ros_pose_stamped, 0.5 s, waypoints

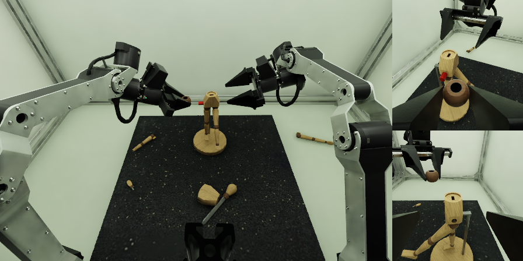R 469 -73 239, 2 94 -33, 100 -2 0, 87. L 420 63 244, 37 -78 -51, -91 -42 0, 31. Camera -44 9 591, 70 4 -71, 3 -100 -3
right_pose: {position: {x: 0.4692, y: -0.0725, z: 0.2389}, orientation: {x: -0.582, y: -0.572, z: -0.413, w: 0.403}}
right_gripper: {position: 0.0874}
left_pose: {position: {x: 0.4196, y: 0.0631, z: 0.2445}, orientation: {x: 0.733, y: -0.466, z: 0.419, w: 0.267}}
left_gripper: {position: 0.0315}

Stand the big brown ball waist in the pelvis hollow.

right_pose: {position: {x: 0.4689, y: -0.0706, z: 0.2356}, orientation: {x: -0.583, y: -0.574, z: -0.410, w: 0.404}}
right_gripper: {position: 0.0878}
left_pose: {position: {x: 0.4561, y: 0.0108, z: 0.2723}, orientation: {x: 0.722, y: -0.479, z: 0.417, w: 0.275}}
left_gripper: {position: 0.0206}
